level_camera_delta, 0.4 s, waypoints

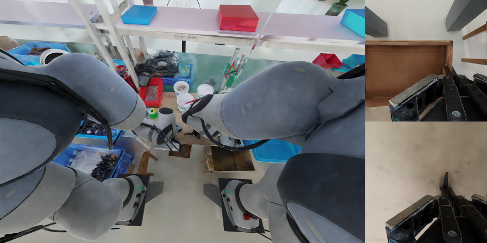R 74 687 281, -30 95 1, -5 -1 -100, 8. L -92 727 181, -3 95 -29, -99 0 11, 4. Camera 710, -1 87 48, 100 1 0

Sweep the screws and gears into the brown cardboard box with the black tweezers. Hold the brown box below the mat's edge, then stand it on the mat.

R500500475501500499492 L500500500500500500496
